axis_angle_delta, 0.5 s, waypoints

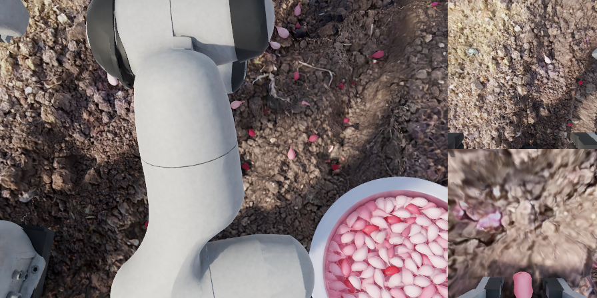R 514 -168 19, 12 -10 -99, 73 -67 16, 30. L 326 205 419, -2 0 -100, -1 -100 0, 78. Camera -9 -225 1161, 26 3 -96, 13 -99 0

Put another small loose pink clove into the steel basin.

right position: 0.0 -0.1 -0.7; rotation: -0.52 -0.37 -0.77 1.3; gripper: 3.0
